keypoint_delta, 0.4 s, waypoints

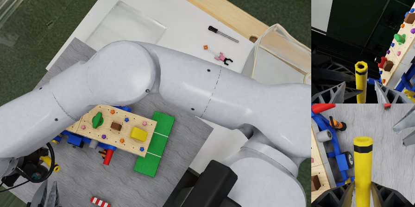R -272 908 80, 17 98 6, -57 15 -81, 16. L -256 904 17, 13 5 99, 37 92 -10, 32. Camera 1240, 0 97 23, 100 0 0

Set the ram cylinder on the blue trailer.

R500500500491502486510497513 L509504538495494501499502499
